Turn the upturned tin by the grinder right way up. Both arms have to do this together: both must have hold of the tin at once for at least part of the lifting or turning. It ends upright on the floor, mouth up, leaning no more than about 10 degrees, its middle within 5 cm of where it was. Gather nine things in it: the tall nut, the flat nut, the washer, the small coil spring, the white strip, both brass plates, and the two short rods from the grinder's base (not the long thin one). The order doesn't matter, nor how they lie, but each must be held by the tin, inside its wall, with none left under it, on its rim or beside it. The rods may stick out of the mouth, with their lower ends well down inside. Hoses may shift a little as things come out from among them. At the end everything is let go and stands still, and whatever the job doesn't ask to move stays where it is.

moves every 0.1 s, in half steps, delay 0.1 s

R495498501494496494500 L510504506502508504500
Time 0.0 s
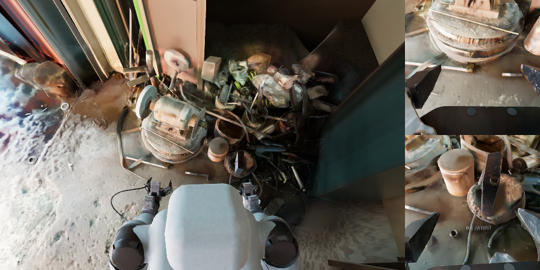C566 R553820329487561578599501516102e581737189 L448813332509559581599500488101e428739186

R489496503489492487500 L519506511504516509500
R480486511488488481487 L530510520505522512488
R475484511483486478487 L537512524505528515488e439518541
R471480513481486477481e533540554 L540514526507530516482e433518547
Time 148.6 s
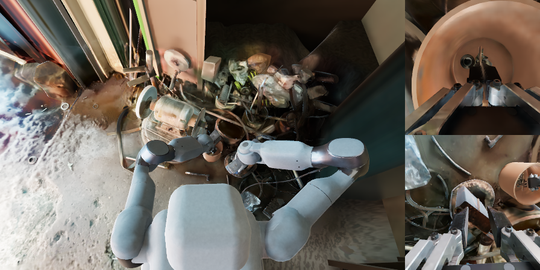C566 R547805348497599512433489574027e619678312 L521858389519595526572505430002e448727331

L509508508
L509508508
L513508505
L514506504
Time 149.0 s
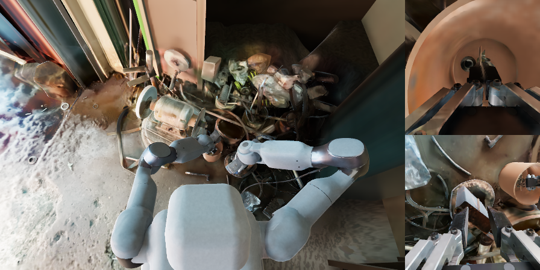C566 R547805348497599512433489574027e619678312 L522861390519595526571506430002e450731329

L514500504499500497514
L511494504499500497509
L512492503499500497506
L510494503
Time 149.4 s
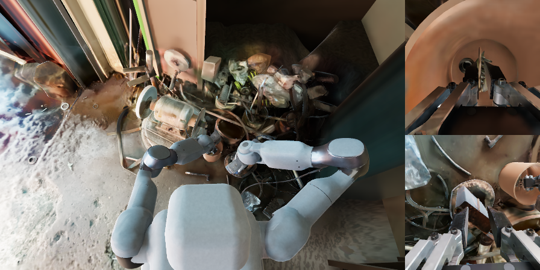C566 R547805348497599512433489574027e619678312 L522862390519595526571505430010e450734327

L510494503
L511492502
L507494500
L503496502
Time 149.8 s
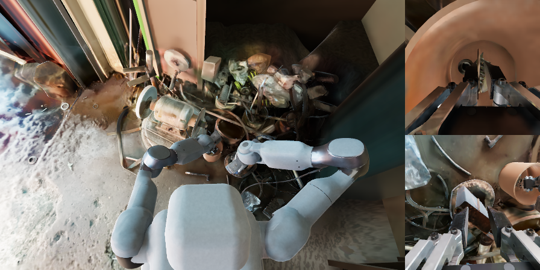C566 R547805348497599512433489574027e619678312 L523862390520595525571504430010e450734327

L500496504
L500498504
hold
hold
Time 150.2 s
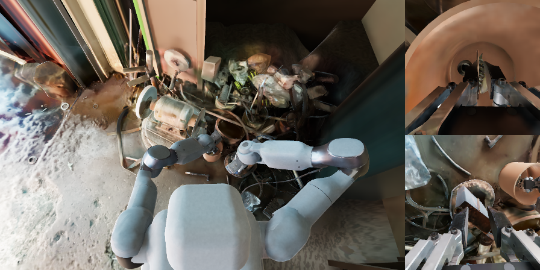C566 R547805348497599512433489574027e619678312 L523861390520595526571504430010e449733327

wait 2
L501472498
L501444498
L503412499
L504396493501502498500
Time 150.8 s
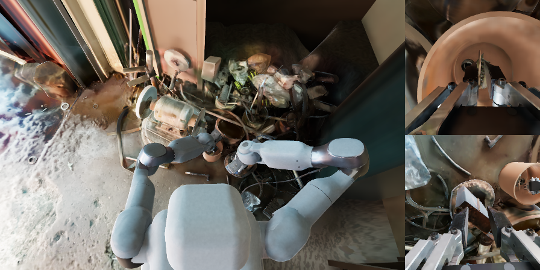C566 R547805348497599512433489574027e619678312 L522854390519595526572505430010e445730329

L496396479501512503500
L485404466499518506500
L469432459498522508500
L457456459498524508500e463422520
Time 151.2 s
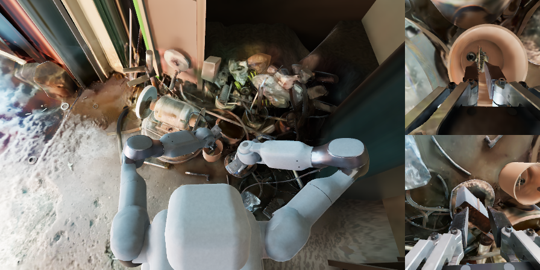C566 R547805348497599512433489574027e619678312 L519835386518595524565507425010e433718333

L450474459498522511500e476420518
L440480468499524513506
L436486467497524512506
L429490468497524512505
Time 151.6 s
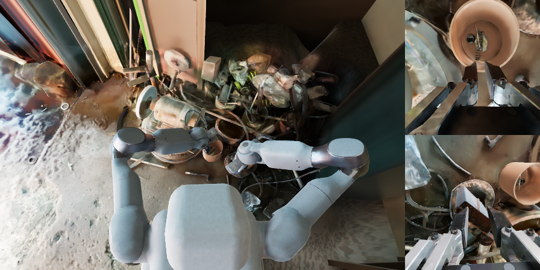C566 R547805348497599512433489574027e619678312 L509829379514597520551510415013e427704336

L429492470497524512500e485430505
L426496473497524512500e496426507
L424494479499524513500
L451498485498512508500
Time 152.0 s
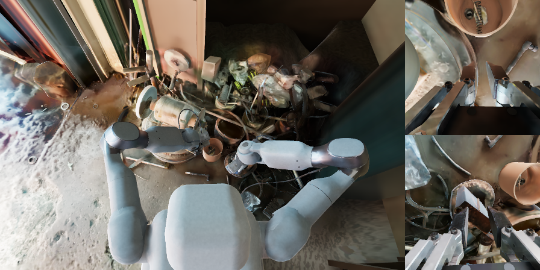C566 R547805348497599512433489574027e619678312 L495828373509598517534512407016e424693337

L454500487499512506500
L439500485499520509500e512444503
L421502481497524512500e514436504
L449500491499514509500
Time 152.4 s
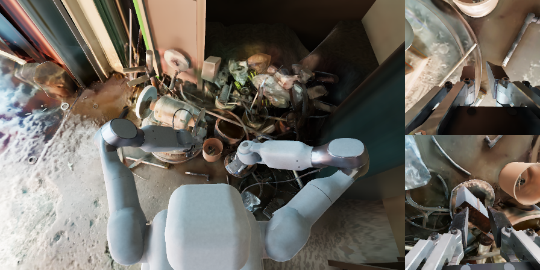C566 R547805348497599512433489574027e619678312 L482827370505599514519513403016e423684337

L451502492498512508500
L439502490497520510500e504468498
L421502493497522512500e502466497
L450502494500514507500
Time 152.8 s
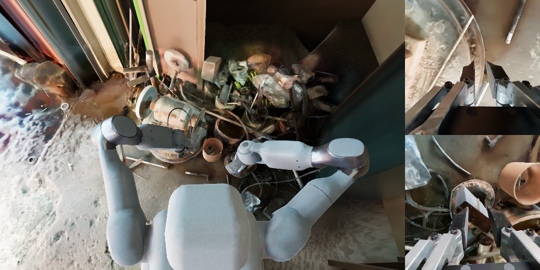C566 R547805348497599512433489574027e619678312 L473828369501599513508513401016e424678336

L452504495499514506500
L438506496497520510500
L420506502499522513500
L423506509500522512500
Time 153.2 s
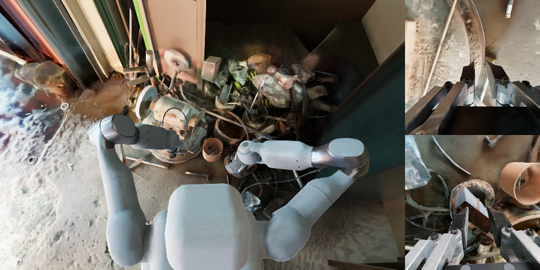C566 R547805348497599512433489574027e619678312 L459829368495599513491512401016e424674336

L424508511497522512500
L424510516497522512500
L430510529497524512500e483512497
L432512537497524512500e480520498
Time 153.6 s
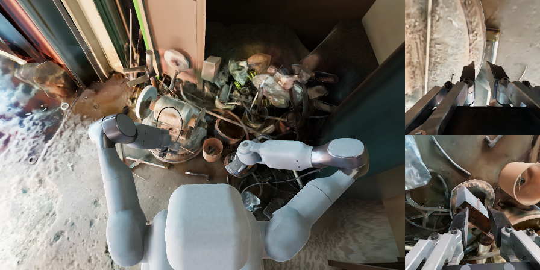C566 R547805348497599512433489574027e619678312 L444830371488599512472508404016e425674336

L443514538499520509500
L453514542498520511500
L461512542498518511500
L472510544499516509500e501526503
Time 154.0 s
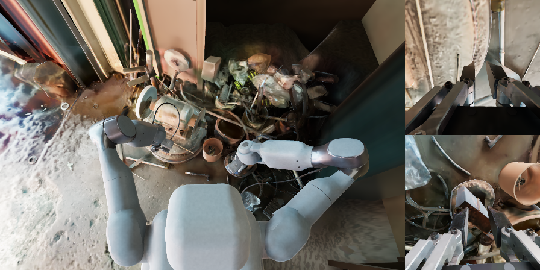C566 R547805348497599512433489574027e619678312 L436832379484598513459505409016e424677336

L474510533499512506500e488526500
L489508519
L493506517501504503500
L495506516500506504500
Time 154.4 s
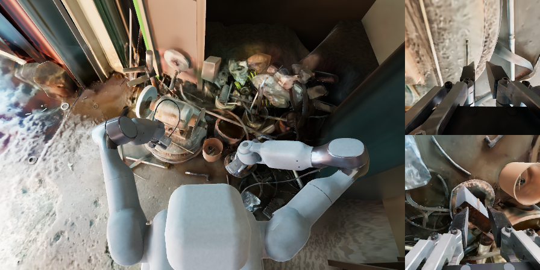C566 R547805348497599512433489574027e619678312 L432834385481597514452503413016e424681337

L496506514498508503500e494518499
L494506515499506502500e486518496
L496506511500502500500
L498504511499504502500
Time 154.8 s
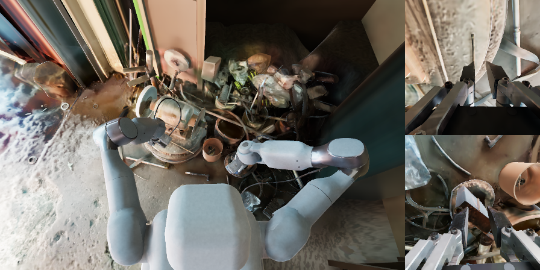C566 R547805348497599512433489574027e619678312 L431834389479597515448502415016e424683337

L497504512499506502500
L497504510e490514497
L495504501e486512496
L499504497
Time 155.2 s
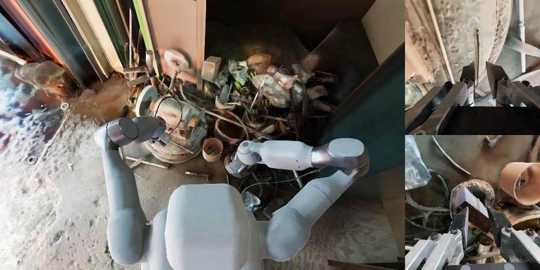C566 R547805348497599512433489574027e619678312 L430835391479597515445501416016e424685337

L499504497
L497504498
L497502498
hold
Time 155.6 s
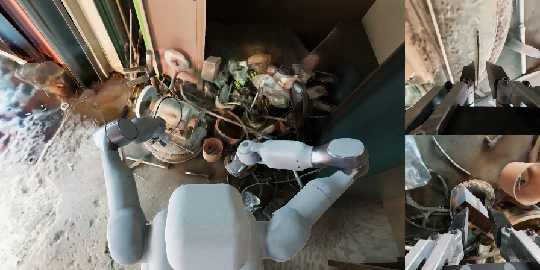C566 R547805348497599512433489574027e619678312 L430835391479597515446501416016e424686337

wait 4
L506512497
L510522494
L515522495
L512514500
L508512502e490520497
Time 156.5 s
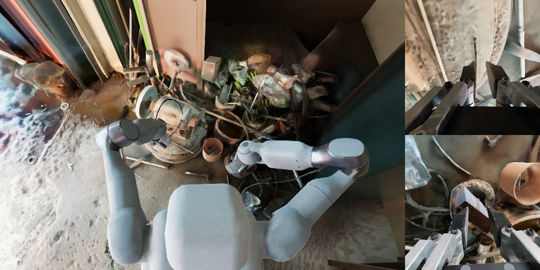C566 R547805348497599512433489574027e619678312 L431838389479597514445501416016e424688337

L505514503e487524495
L503516502
L502514504
L502512504
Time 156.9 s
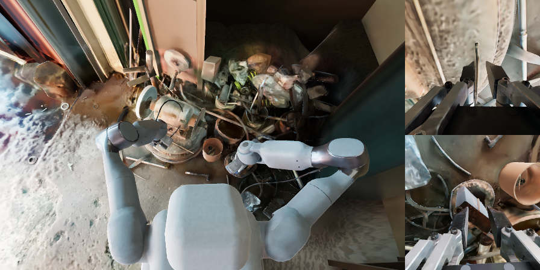C566 R547805348497599512433489574027e619678312 L432841389479597514446501416016e423691336

L505508503
L504508500
L500500500
L500500500
